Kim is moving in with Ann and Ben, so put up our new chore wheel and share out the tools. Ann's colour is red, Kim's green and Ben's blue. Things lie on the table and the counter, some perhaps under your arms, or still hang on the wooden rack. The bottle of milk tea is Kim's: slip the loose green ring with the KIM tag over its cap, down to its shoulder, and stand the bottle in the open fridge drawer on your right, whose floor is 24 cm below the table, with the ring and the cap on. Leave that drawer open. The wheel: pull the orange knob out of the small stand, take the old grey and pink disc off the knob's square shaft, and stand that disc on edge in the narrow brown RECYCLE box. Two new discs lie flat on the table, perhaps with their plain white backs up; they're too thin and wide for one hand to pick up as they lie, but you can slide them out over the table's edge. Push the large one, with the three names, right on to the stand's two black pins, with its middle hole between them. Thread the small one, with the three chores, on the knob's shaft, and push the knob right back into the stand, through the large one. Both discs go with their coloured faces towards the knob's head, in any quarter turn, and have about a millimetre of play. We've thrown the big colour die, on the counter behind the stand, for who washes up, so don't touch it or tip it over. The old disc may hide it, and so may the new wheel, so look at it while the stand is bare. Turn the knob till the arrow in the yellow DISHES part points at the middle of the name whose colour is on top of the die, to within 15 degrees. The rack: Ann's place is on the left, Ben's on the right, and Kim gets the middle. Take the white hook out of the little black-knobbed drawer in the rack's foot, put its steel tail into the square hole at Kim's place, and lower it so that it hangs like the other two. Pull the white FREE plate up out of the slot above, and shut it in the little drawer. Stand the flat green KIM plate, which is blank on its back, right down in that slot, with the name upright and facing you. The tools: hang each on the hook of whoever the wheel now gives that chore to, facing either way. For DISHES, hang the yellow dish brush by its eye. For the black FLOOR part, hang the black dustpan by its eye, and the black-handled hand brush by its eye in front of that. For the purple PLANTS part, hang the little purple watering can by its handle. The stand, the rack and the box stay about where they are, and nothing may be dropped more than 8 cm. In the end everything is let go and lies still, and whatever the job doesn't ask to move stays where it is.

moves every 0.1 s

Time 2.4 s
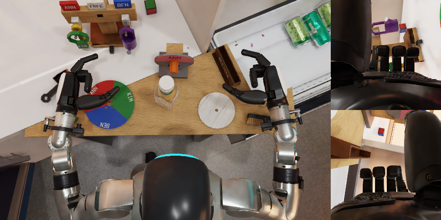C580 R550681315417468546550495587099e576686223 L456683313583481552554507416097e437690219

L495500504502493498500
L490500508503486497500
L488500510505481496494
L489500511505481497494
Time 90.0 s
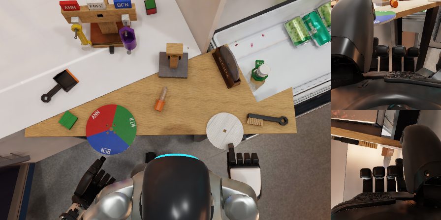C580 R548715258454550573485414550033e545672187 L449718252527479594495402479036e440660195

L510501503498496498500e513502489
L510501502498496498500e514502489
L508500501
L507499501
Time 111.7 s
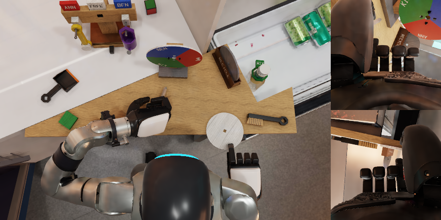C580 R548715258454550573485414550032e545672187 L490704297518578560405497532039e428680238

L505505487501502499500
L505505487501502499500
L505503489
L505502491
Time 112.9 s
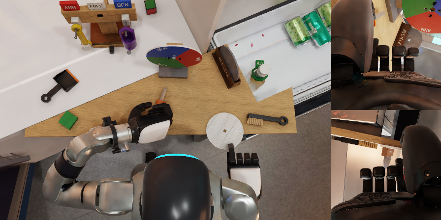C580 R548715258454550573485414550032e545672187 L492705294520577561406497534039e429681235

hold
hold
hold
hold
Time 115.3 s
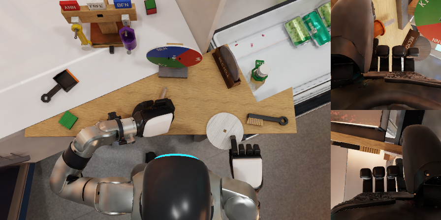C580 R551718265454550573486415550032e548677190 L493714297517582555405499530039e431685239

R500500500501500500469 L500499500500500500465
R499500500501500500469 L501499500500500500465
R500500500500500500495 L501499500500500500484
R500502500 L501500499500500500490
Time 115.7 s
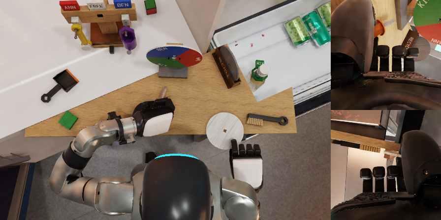C580 R551718265454549574486413548006e548677190 L493714298516581556405499530023e431685239

R500502500 L501500498499501500490
R500502499 L500501499499500500490
R500502499
R500502499
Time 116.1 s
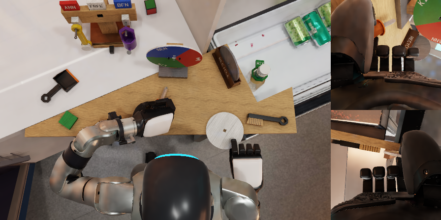C580 R551718265454549574486414548006e548677190 L493713298517581555405499530023e431685239

R500502499
R500502499
R500502499
R500502499
R500502499
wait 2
R500488498
R500474497
R500463497
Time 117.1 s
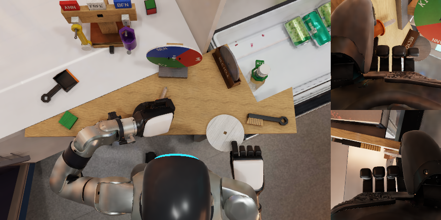C580 R551715263455553572486416553005e547672188 L493714298516582555405499530023e431685239

R499455501504500501499
R494464514505495507500
R488475526505491513500
R486485529504490519500
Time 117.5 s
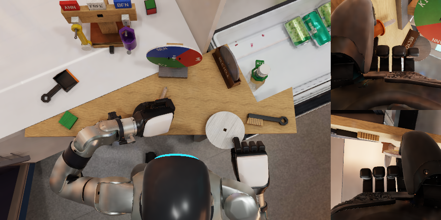C580 R549708266447551568489417554005e550668187 L493714298516582555405499530023e431685239

R487488526503493522500
R488485523502495524500
R488484521501497525500
R488479521500497525500
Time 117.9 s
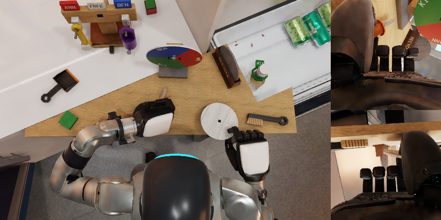C580 R546708273432539562507419558005e557671190 L493714298516582555405499530023e431685239

R488476522499497524500 Le497495499
R486473524497496523500 Le496494499
R486471525496496523500
R484469526496495522500
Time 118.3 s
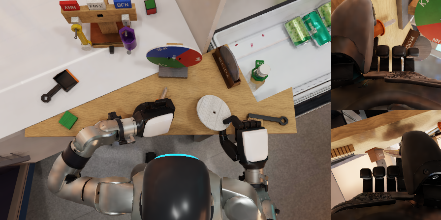C580 R541704279422528555523430568005e562672193 L493714297516582555405499530023e430684239

R485469526495494521500
R484468526493493519500
R483468526492492518500
R483467527492492517500
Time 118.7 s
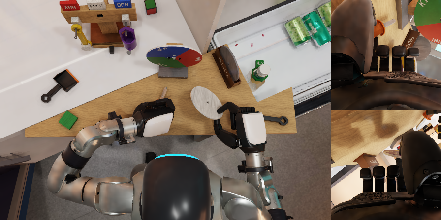C580 R536698287412519544529448580005e569672199 L493714298516582555405499530023e430684239

R482468526492491516500
R482470524491490514500
R482471523491489513500
R483473522490488510500
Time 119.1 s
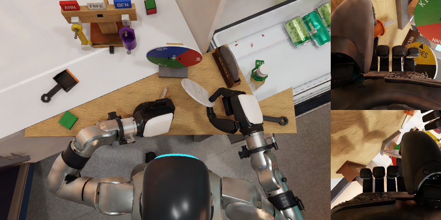C580 R530692294405511529524466591005e577673210 L493714298516582555405499530023e430683239

R484475520489488509500
R487477519488488506500 L500487500
R490480518487488505500 L500474499501501500490
R492482517488489502500 L492468490498501495490e488476492
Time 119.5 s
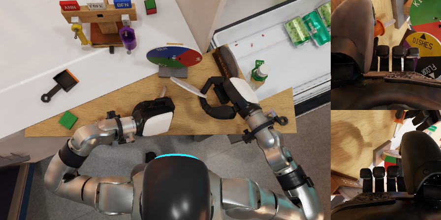C580 R524688298401510510509487599005e584671224 L492710297516582555405499530023e429681240

R494484516488491501500 L484470481495501490490
R497486513492494500500 L485476485496500490490
R499486514492495499500 L499470490497500486490
R498486515490494497500 L508470489494499485490
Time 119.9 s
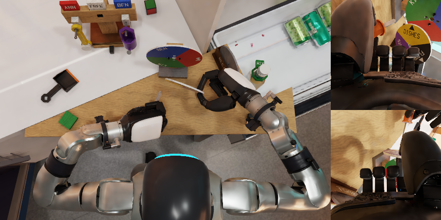C580 R522687301401512497497504600005e586666236 L489702291527583548405514529023e426675233

R498485516488494494500 L519470487490499483490
R500488514487496494500 L525472490490499484490
R502491512490498496500 L522478494493498487490
R502491513492499496500 L519482496492498488490
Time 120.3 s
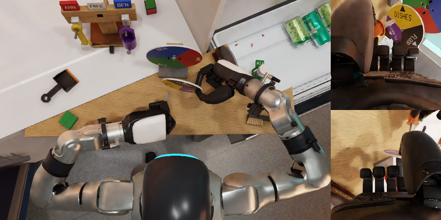C580 R521686302403517485489524596005e584661247 L496694288540582541409532526023e425673234

R501488514495500495500 L516483497493499490490
R501486515497501494500 L515484499493500491490
R502487514498501495500 L512487500494499492490
R502486513501501497500 L508492500496499494490
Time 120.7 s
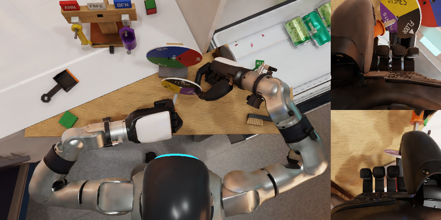C580 R520687303404521480489536592005e582660254 L501690287547580536412542523023e425671236

R502485513505502499500 L505495504497499496490
R501483513508502500500 L504495506498500497490
R499481513509501501500 L504496507498500498490
R499480514509501501500 L503497508498499498490
